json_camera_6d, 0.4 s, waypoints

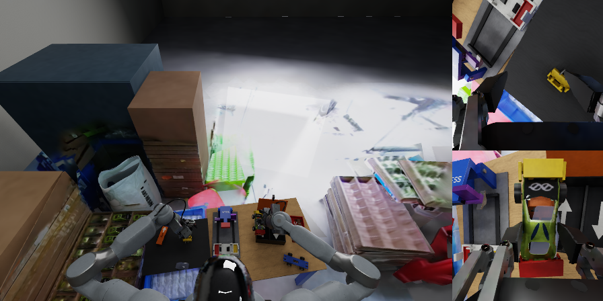R 208 451 1257, -21 36 91, 97 17 16, 46. L -204 489 1202, 36 61 70, -70 68 -23, 77. Camera 1436, 0 -71 -71
{"right": {"position": [0.208, 0.451, 1.257], "rotation": [0.098, -0.918, 0.384, 0.972, 0.170, 0.160], "gripper": 0.046}, "left": {"position": [-0.204, 0.489, 1.202], "rotation": [0.616, 0.410, -0.672, -0.699, 0.679, -0.226], "gripper": 0.077}}

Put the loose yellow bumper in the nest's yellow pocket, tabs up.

{"right": {"position": [0.244, 0.482, 1.299], "rotation": [0.099, -0.869, 0.485, 0.995, 0.079, -0.061], "gripper": 0.035}, "left": {"position": [-0.228, 0.532, 1.206], "rotation": [0.377, 0.794, -0.476, -0.914, 0.403, -0.051], "gripper": 0.078}}
